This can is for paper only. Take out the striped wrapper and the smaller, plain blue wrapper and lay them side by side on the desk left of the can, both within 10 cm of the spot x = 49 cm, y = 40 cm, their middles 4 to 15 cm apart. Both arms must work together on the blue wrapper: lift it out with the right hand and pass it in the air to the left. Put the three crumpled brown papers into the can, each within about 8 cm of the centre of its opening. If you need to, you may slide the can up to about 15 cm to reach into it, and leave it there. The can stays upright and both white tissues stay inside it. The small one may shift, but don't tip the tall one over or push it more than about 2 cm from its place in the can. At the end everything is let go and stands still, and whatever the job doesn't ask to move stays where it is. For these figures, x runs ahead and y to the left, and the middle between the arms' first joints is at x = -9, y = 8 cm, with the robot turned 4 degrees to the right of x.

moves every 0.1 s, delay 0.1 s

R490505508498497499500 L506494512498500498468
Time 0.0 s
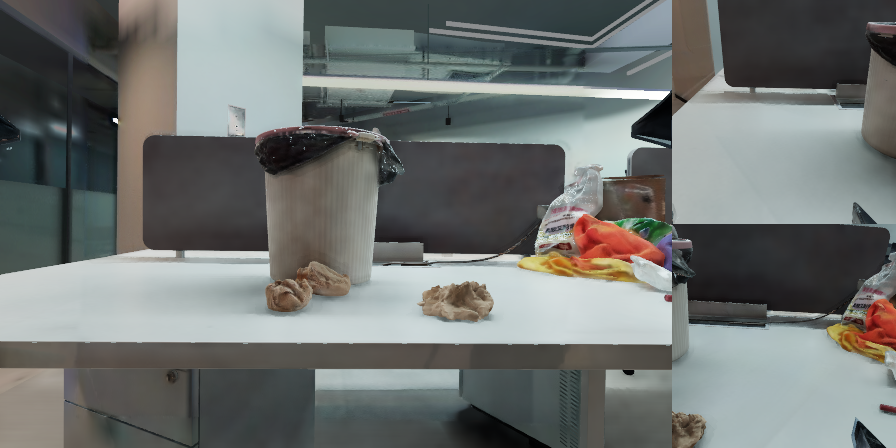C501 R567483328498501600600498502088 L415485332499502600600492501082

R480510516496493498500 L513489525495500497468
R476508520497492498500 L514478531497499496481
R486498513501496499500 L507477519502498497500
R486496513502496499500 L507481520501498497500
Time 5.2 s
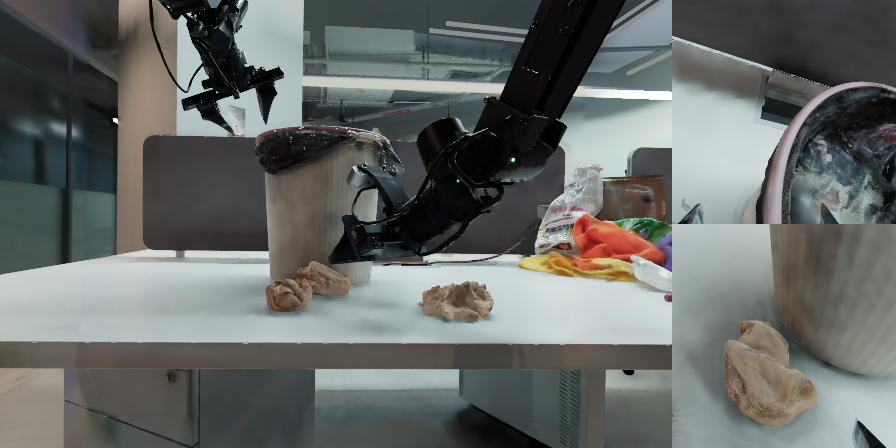C501 R501515382434549557566501575088 L456459419510553584591461513057

R492511506500499501500 L504508504
R485520510500497501500 L508515508
R483524511500497500500 L510519509
R487517508501497500500 L508516507
R489511509 L505509507
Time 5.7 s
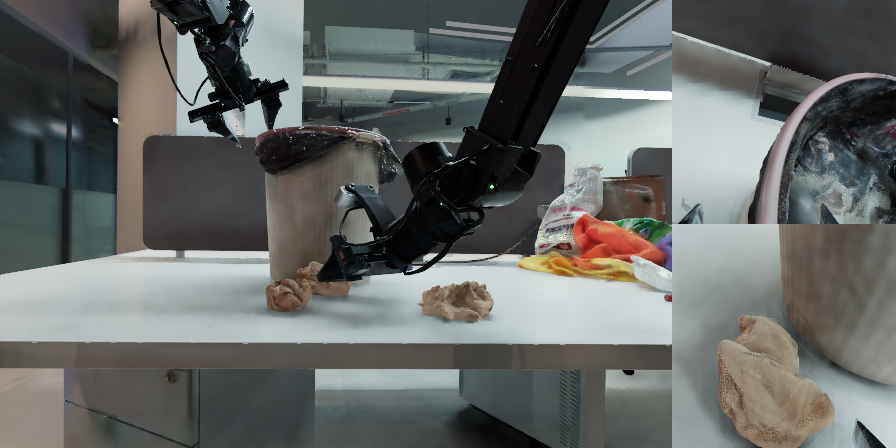C501 R496523385432549554563501578088 L459465421511554583591461513057

R491510508 L503506507
R492509507 L503506506
R494508506 L503504505
R496506506 L502502505
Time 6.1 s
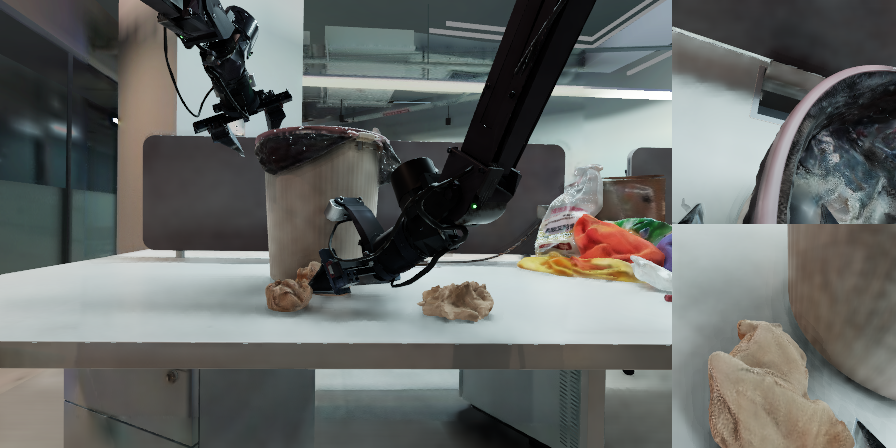C501 R493526387431549554562501579088 L459468423511554583591461513057

R497506506 L502502505
R497506505 L502502504
R496506505 L502502504
R497506505 L502502504
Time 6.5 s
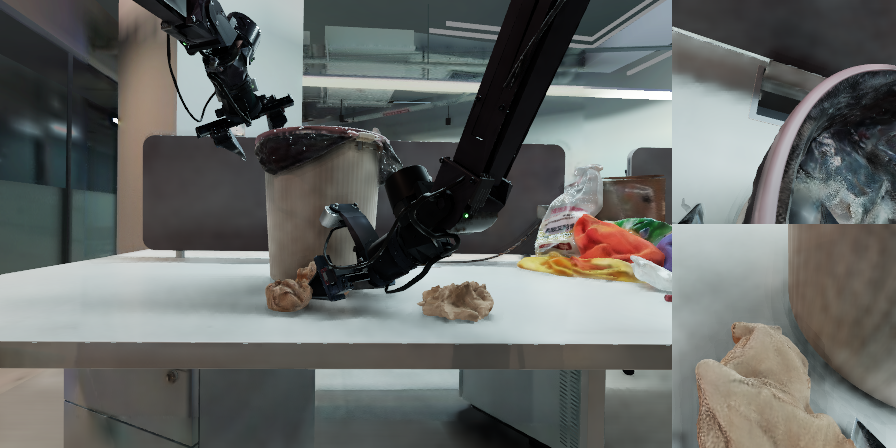C501 R491528388431548554561500579088 L460470425511554583591461513057

R499504503 L501501502
R501504502
R501504501
R501504501
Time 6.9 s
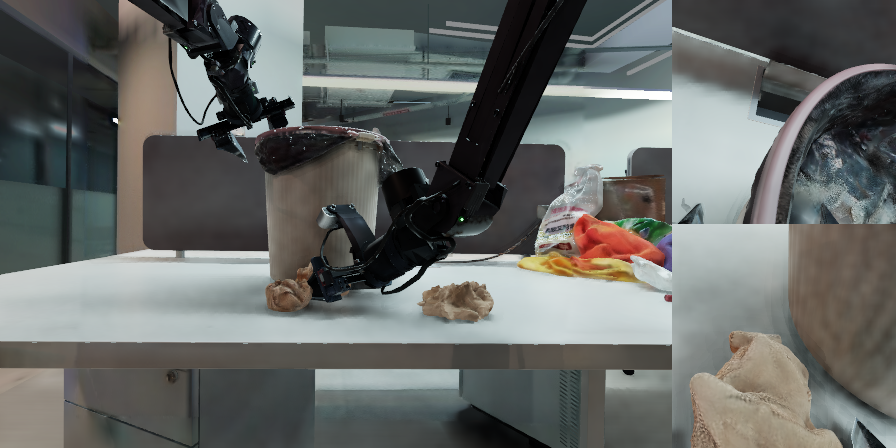C501 R491528389431548554561500579088 L460470425511554584591461513057

R502504500
R502504501
R502504501
R501504500
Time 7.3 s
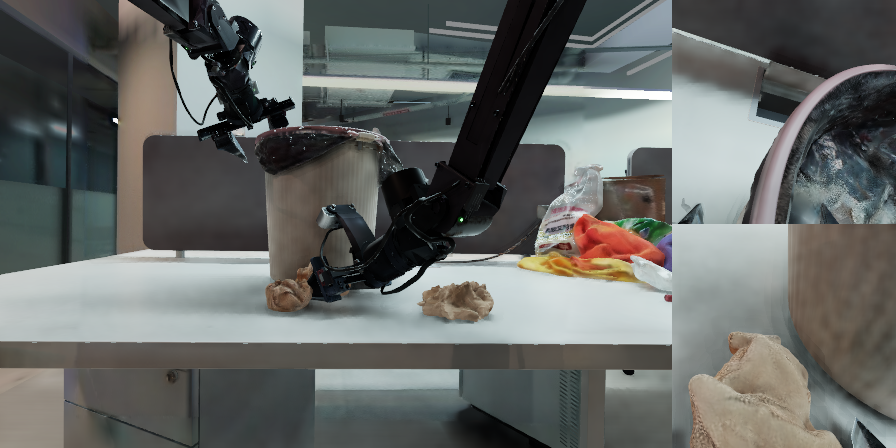C501 R490528389431547554562500579088 L460470425510554584591461513057

R501504500
R501503500
R502503499
R502503499
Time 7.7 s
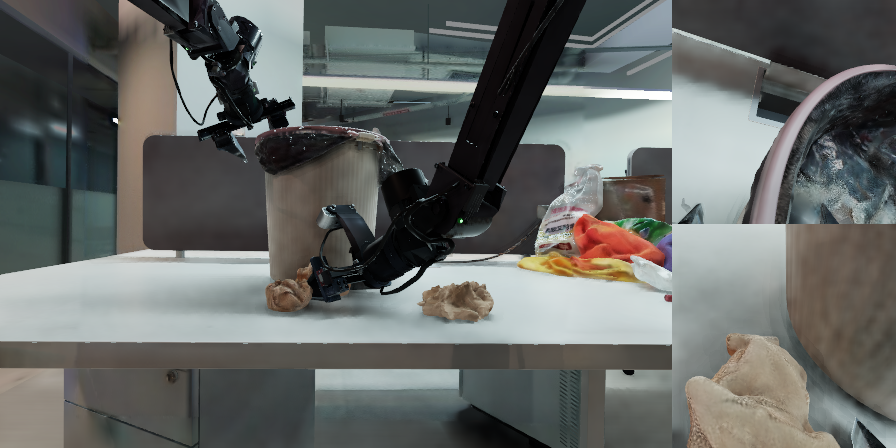C501 R490528389431547555562500578088 L460470425510554584591461514057

R501503499
R501503499
R501503499
R501503499499500499460 L500499500500500499460
R501503499499500499460 L500499500500500500460
R502503499499500500460 L500499500500500500460
R502502499499500500460 L498501500499499500476
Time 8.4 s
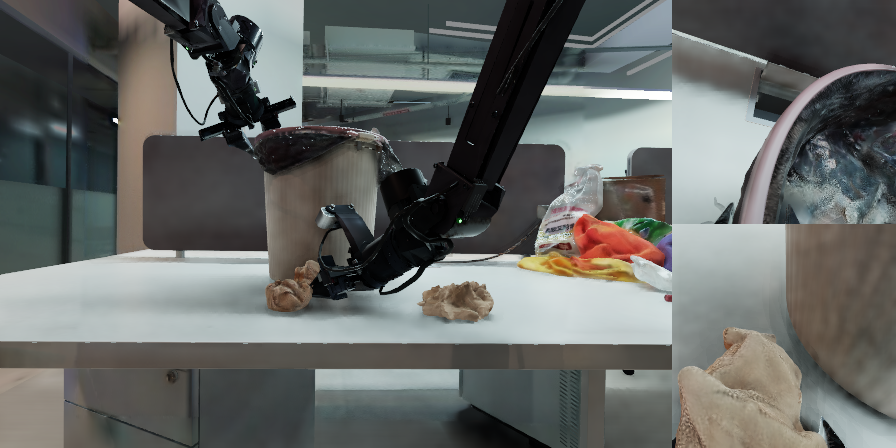C501 R490528389431547555562500578043 L461470425511553584591461513022

R501502499499499500460 L498501500499499500479
R501502499499500500460 L498501501499500500479
R501502499499500500460 L498501501500500500480
R501502499499500500460 L500500501
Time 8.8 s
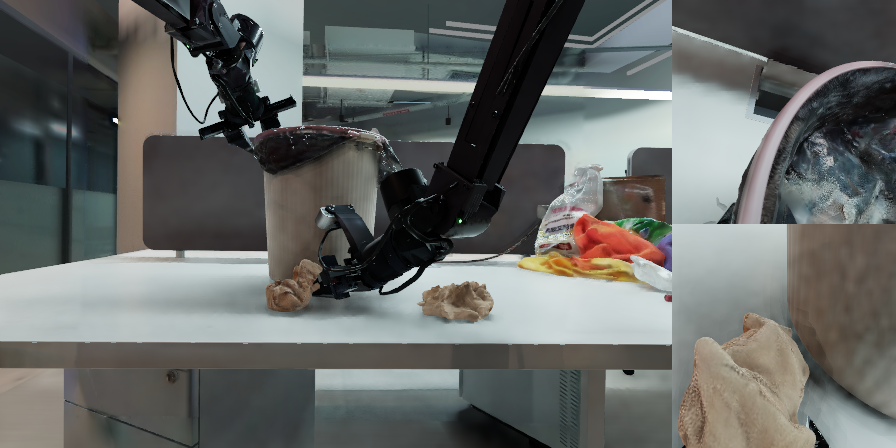C501 R490528389431547554562500579042 L461470425511554583591461513022

R501502499
hold
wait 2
R503488494
R506474489
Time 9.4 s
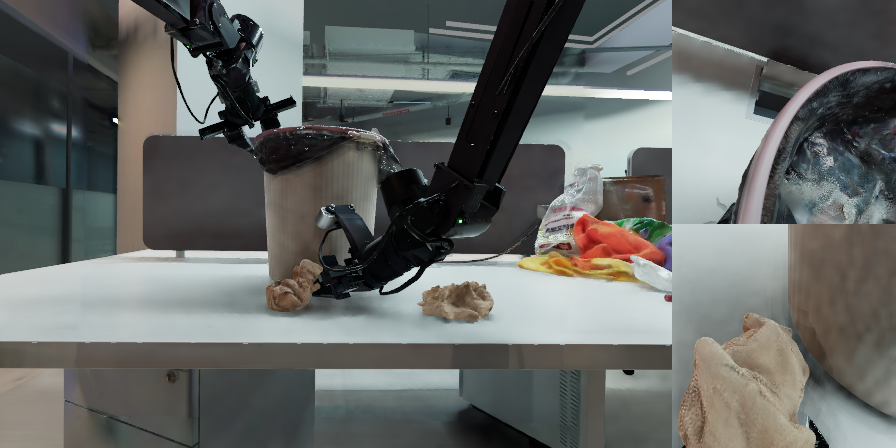C501 R491528388431548554562500579042 L461470425511554583591461513022

R504473490
R504463494503501502490
R507452495506502503490
R508445497507503504490
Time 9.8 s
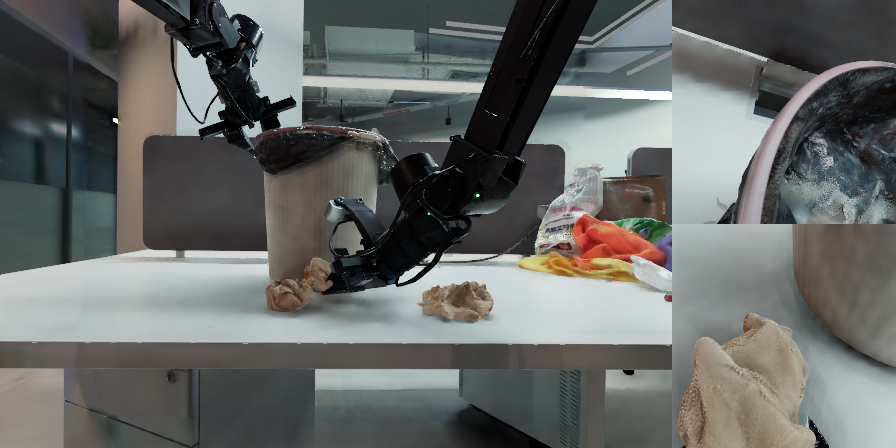C501 R497521382435554554565502576042 L461470425511554583591461513022

R511446498507504504490 L502499496500498500490
R513450496506504504490 L505498491500497500490
R514451496506504504490 L504498487500496500490
R515451497507505504490 L507498482499496500490
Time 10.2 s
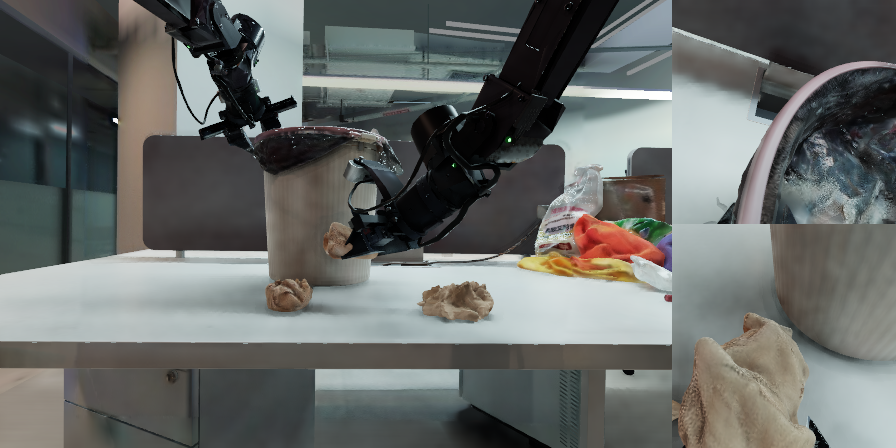C501 R505510378440554559571502571042 L461470423507553584590461517021

R516451497507505504490 L510498480499496500490
R515451497506504504490 L511497479499496500490
R516451497506504504490 L514497478499497500490
R516452496506504503490 L516498477499497500490
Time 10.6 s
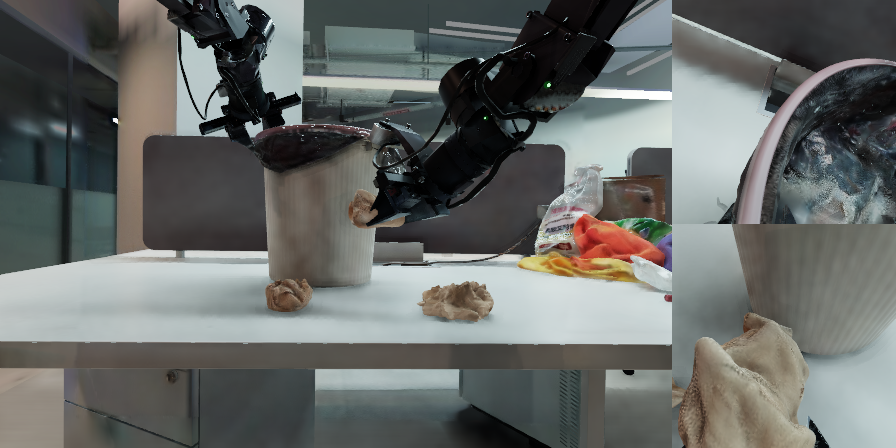C501 R512499376444554563575502566042 L462469417500553585589461524021

R516454496506504503490 L517498476500498500490
R516453495506504503490 L517498476500498499490
R517453495506505503490 L516498476499498499490
R517453496506504503490 L515499477499497499490
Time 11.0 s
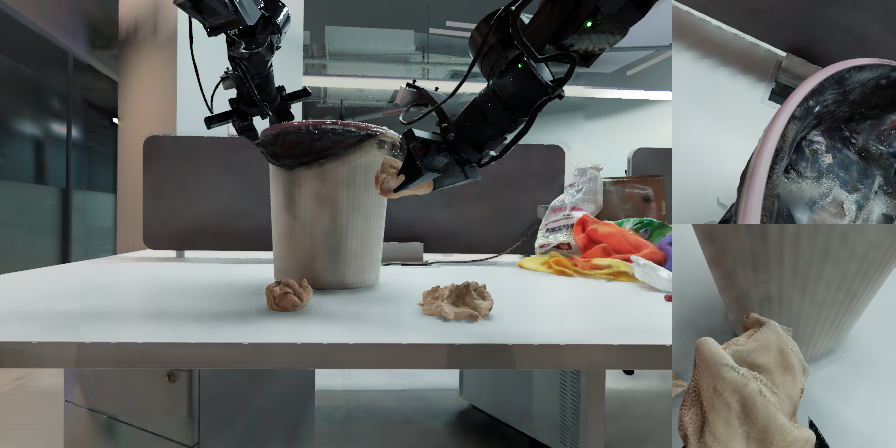C501 R522487372450554567581501559042 L467469409495553585588461529021

R517452496507504503490 L515499476499496500490
R518451496507504503490 L515499475499496500490
R517450496507504504490 L514499476499497500490
R517451496507505503490 L514500476499497499490
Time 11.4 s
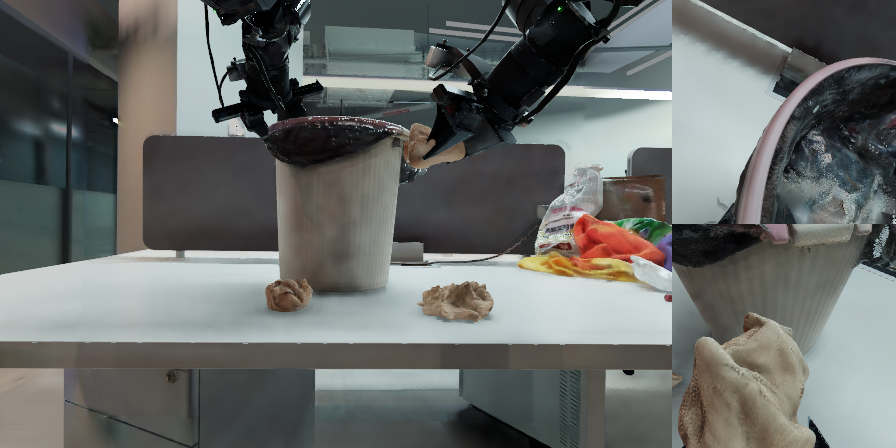C501 R530478369454554571584501554042 L471469402490552585586461534021

R517451496507505503490 L513500476499496500490
R517452496507504503490 L513499476499496500490
R518451496507504503490 L512499478499497500490
R517451495507504502490 L511500479498497500490
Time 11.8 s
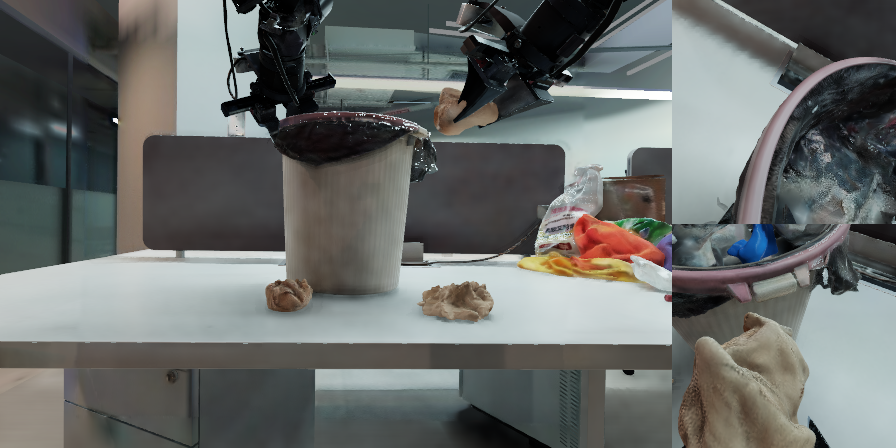C501 R539467367461554575589501546042 L475469396485552584584461538021

R515453495507503502490 L509500481498497500490
R508463497507502502490 L506499486
R506467498506501502490 L505499489499499501490
R505467498507501502490 L504498490
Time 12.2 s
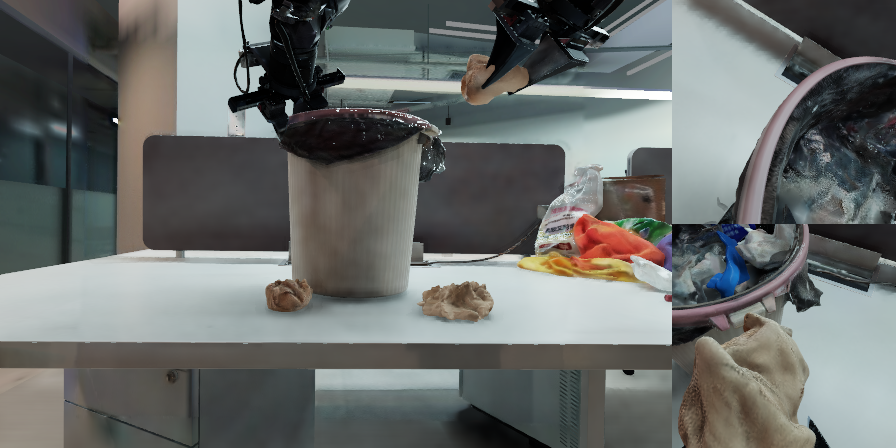C501 R545459364465554576591501541042 L477469392483553583582461542021

R505465499508501502490 L504498489500499501490
R503468499508500502490 L504499490
R502470500507500502490 L504499491
R501471501507499502490 L504499492
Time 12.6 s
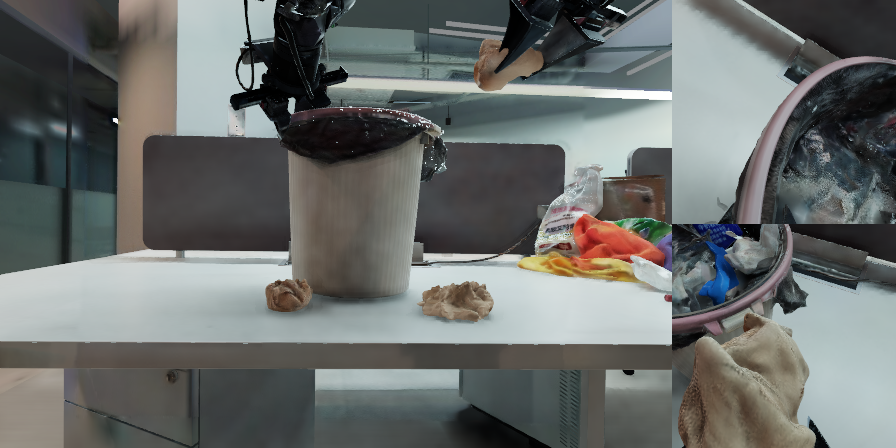C501 R549454363468554578593501538042 L478469390481552583581461543021

R500472501508499502490 L504499492499500501490
R499474501508499502490 L504499492
R498473501508499502490 L504499492
R499472501508499502490 L503499493
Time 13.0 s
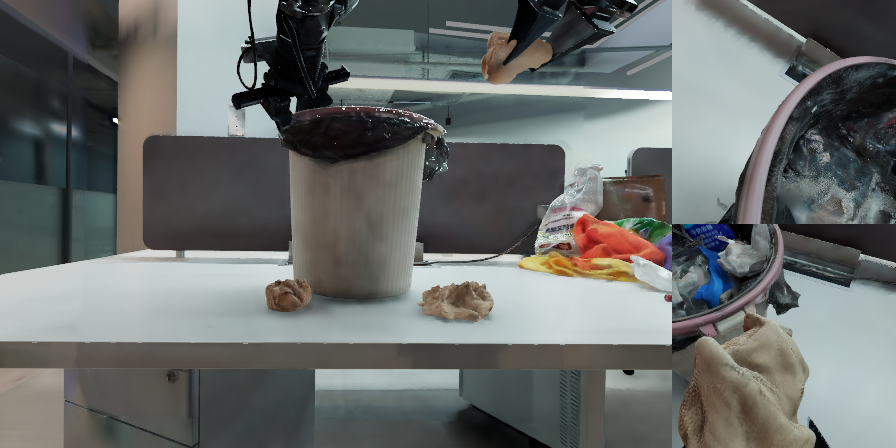C501 R551452363469555578593501536042 L479469389481552583581461544021

R497474501508498502490 L503498494
R495477502508498502490 L502499494
R494478502508498502490 L502499494
R495477502509498502490 L502498495
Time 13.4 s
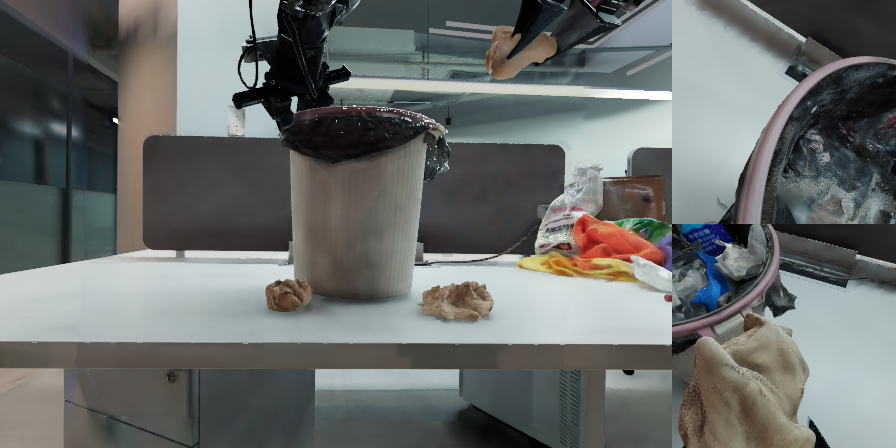C501 R551452362470555578593501536042 L479469389481552583581461544021

R495477503509498502490 L502498495
R494478503508498502490 L502499495
R496483503506498501490 L501499497
R497489502504499501490
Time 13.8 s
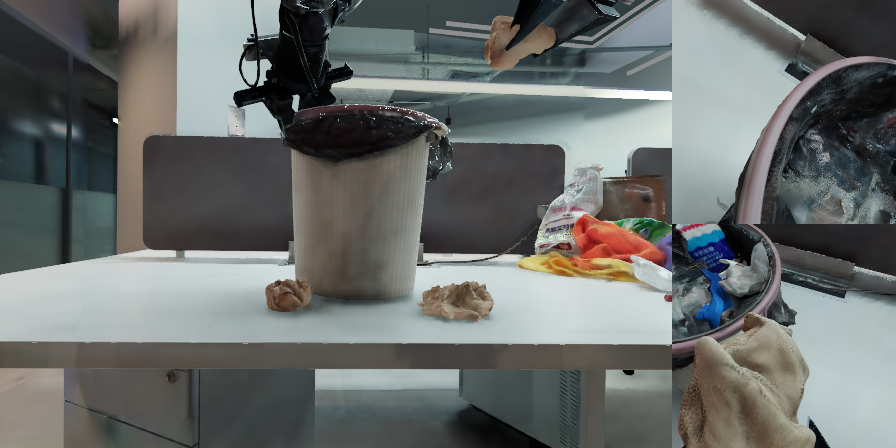C501 R550448363468550580593500536042 L480469387481553583581461543021

R498494501
R499497500
hold
hold
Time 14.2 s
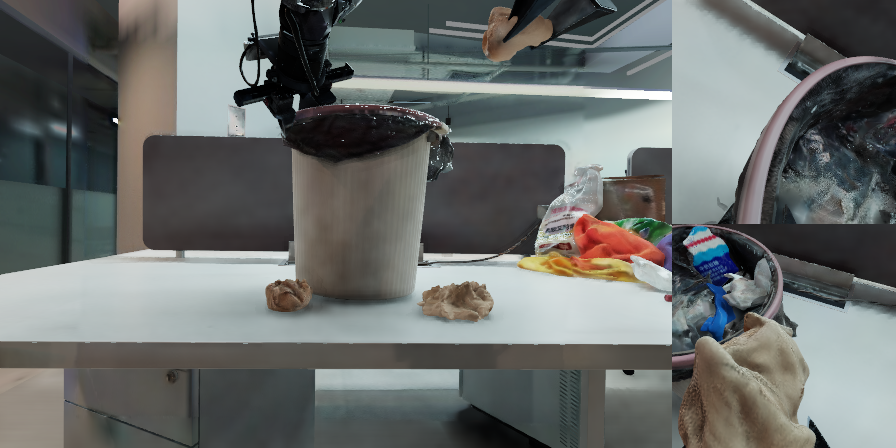C501 R550446363468548581593500537042 L480469387481553583581461543021

hold
hold
L499500500500499500530
L499500500500499500530
L499500501500499500524
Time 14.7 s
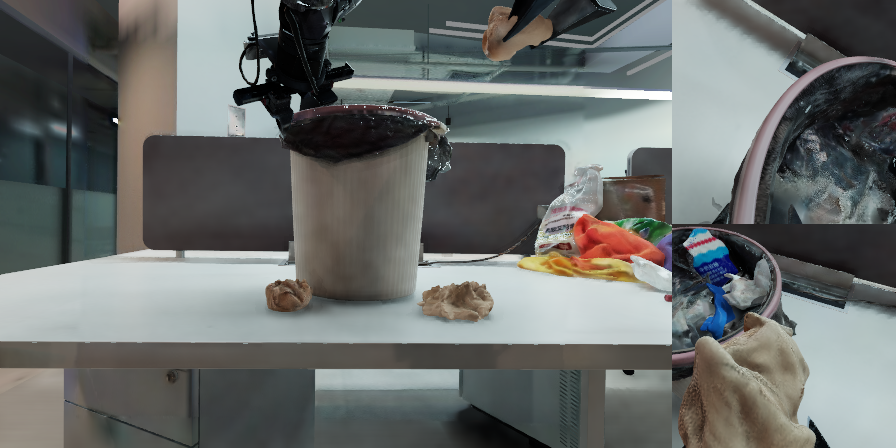C501 R550446363468548581593500537042 L480468387481553583582461543047

L499501501500499500506
L499502501
L499503500
L499503500
L499503501
L500502500
L499489494
L499476488
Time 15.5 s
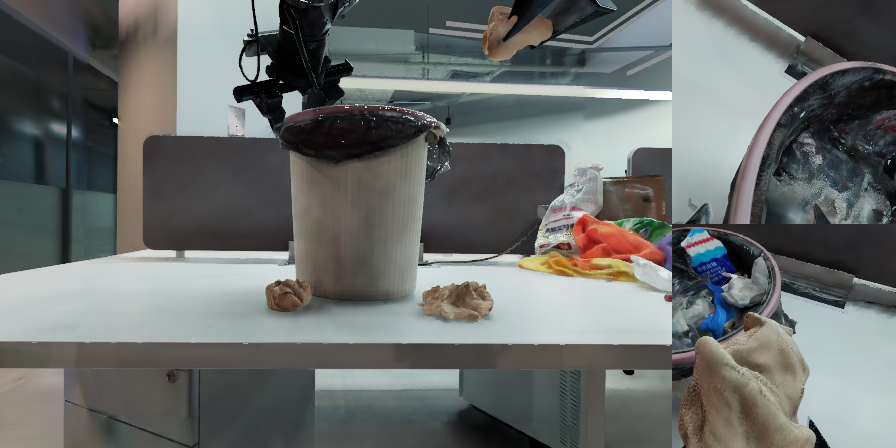C501 R550446363468548581593500537042 L479467387480553583581462544050

L506462486502503500500
L512456486504505500500
L521470500506508499500
L527488514507510500500
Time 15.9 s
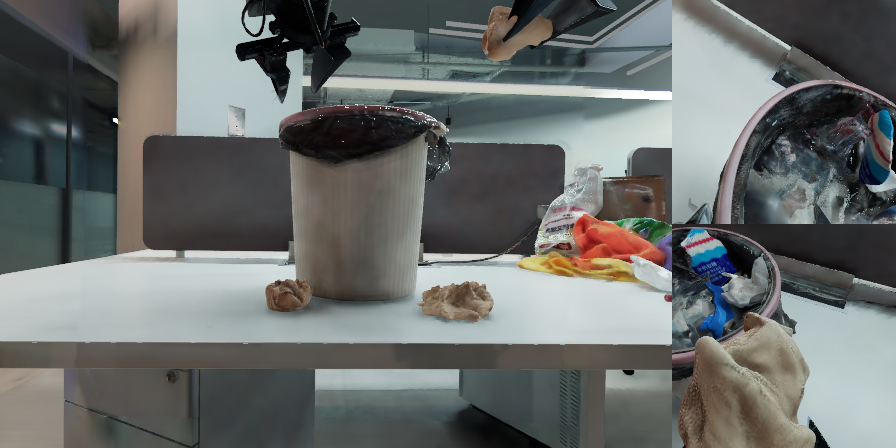C501 R550446363468548581593500537042 L484453384486548587583458536050

L529499522507510500500
L529505527507511500500
L526506529508512499500
L523507529508511499500
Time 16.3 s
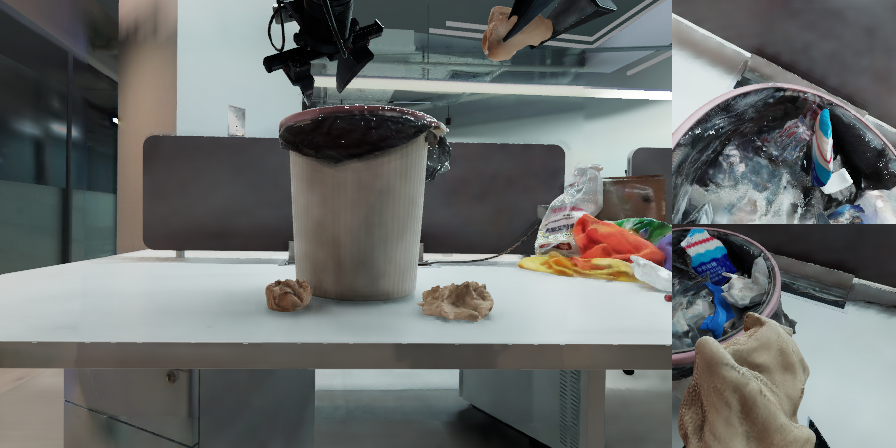C501 R550446363468548581593500537042 L493455392496541591587456524050

L517505520506508499500
L514503516505507499500
L514502514505507499500
L513504515504507499500
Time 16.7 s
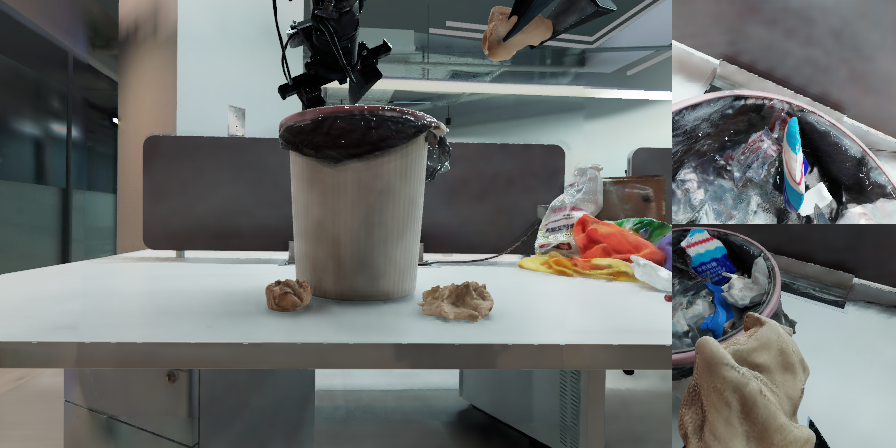C501 R550446363468548581593500537042 L497457399502535594588454515050

L511505513503506499500
L510503510503505499500
L509500508503505499500
L509501507503505499500
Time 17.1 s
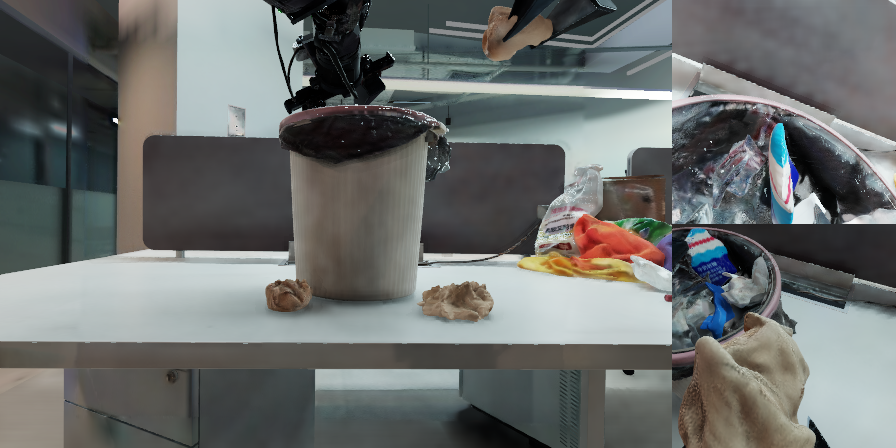C501 R550446363468548581593500537042 L499459403505531595588454510050

L510503507502505499500
L512505507501506498500
L511507506500505499500
L509507504500505499500
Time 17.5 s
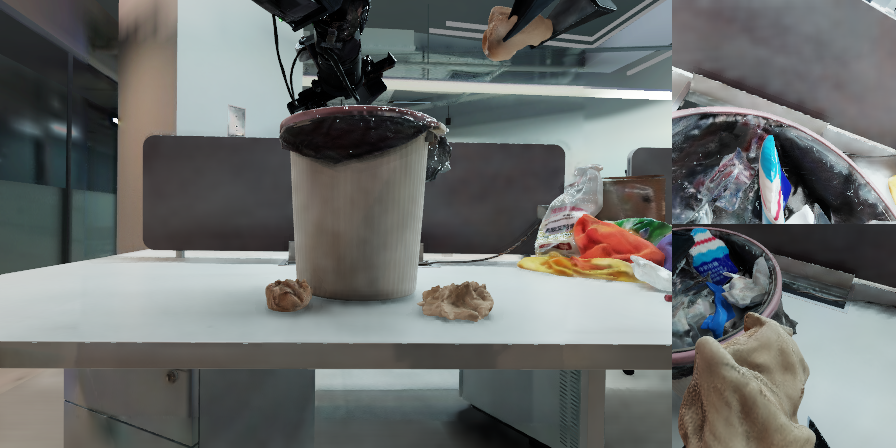C501 R550446363468548581593500537042 L500458405507528596588454507050

L507508502499504499500
L504507501
L503504501
L502502501
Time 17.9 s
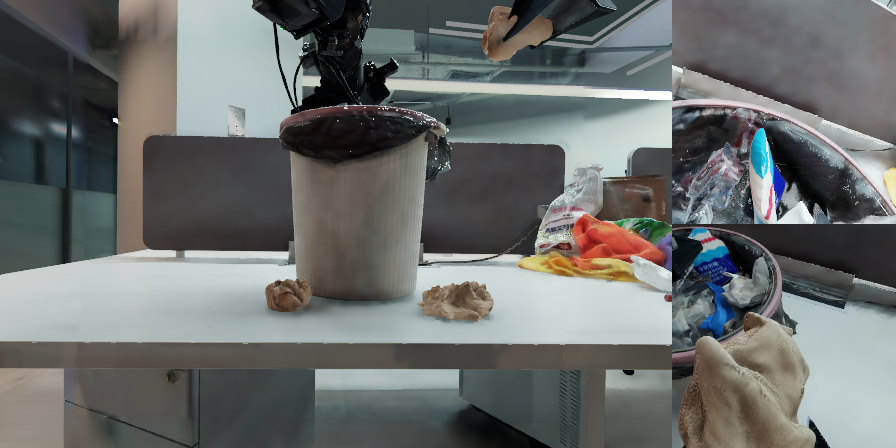C501 R550446363468548581593500537042 L501460406510529595588453505050

L502501501
L502500500
L502500500
hold
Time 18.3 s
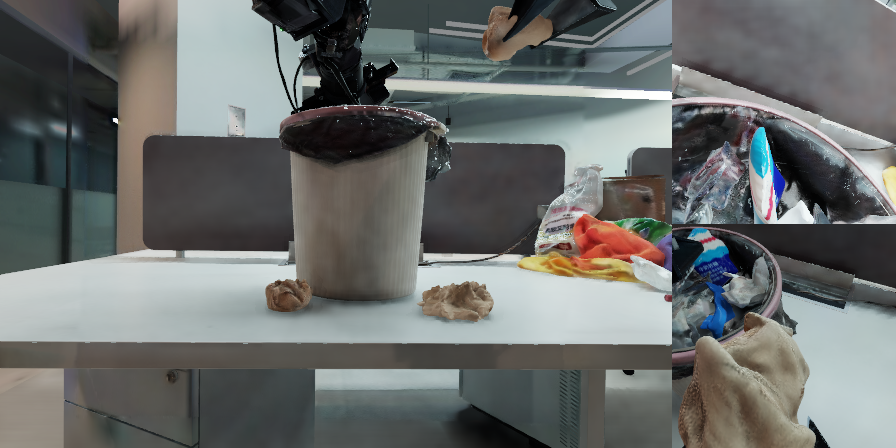C501 R550446363468548581593500537042 L502460406511530595588453505050

hold
hold
hold
L502507510500500500490
L502512518500500500490
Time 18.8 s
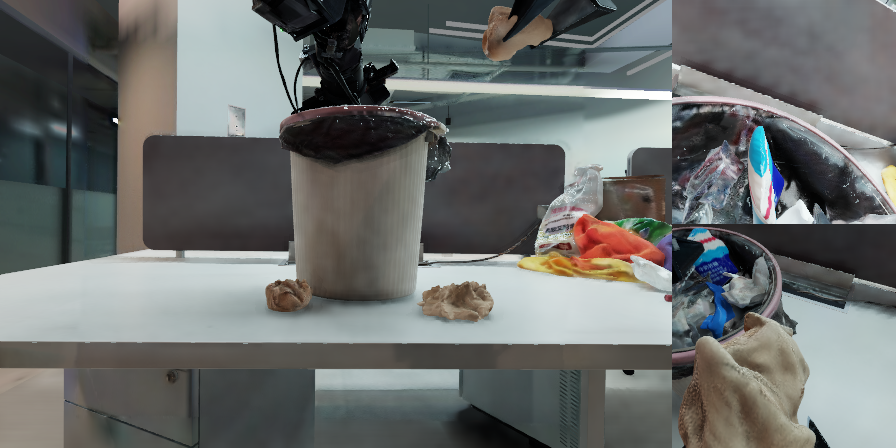C501 R550446363468548581593500537042 L502460407511529595588452504046

L502517519500500500494
L500513516
L499501510
L502498507
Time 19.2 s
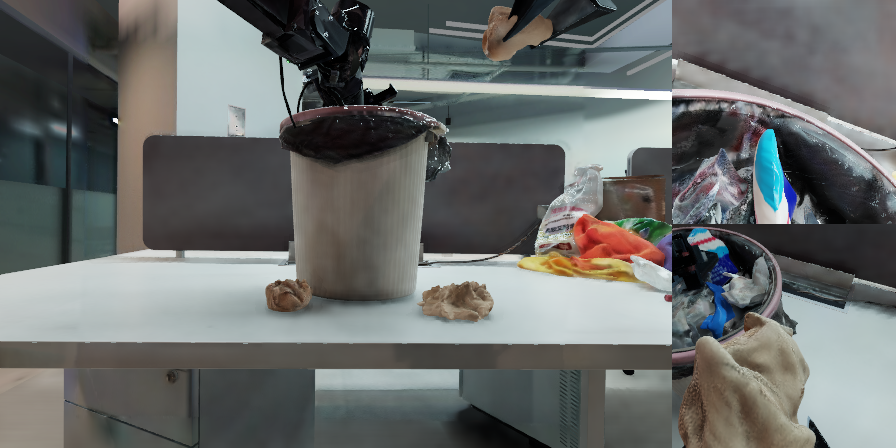C501 R550446363468548581593500537042 L502467413511531595588453505041

L503499508
L502503509
L500504508
L500503507
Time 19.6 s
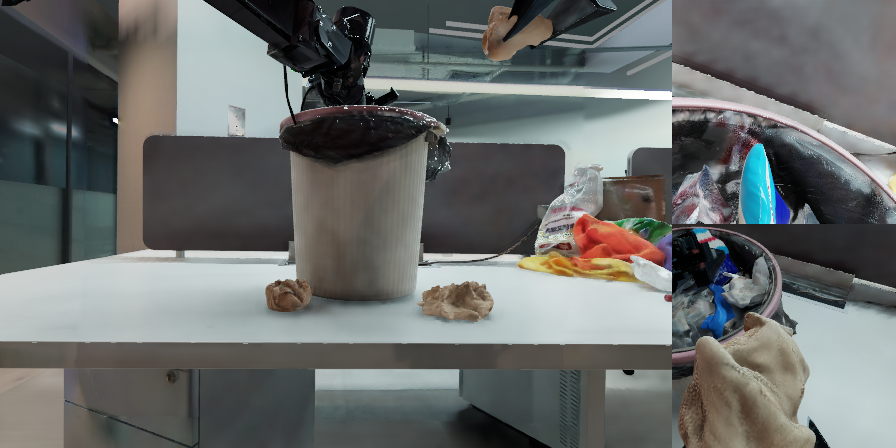C501 R550446363468548581593500537042 L504468416511529595587452505041

L501502506
L501503506
L500502505
L499502503
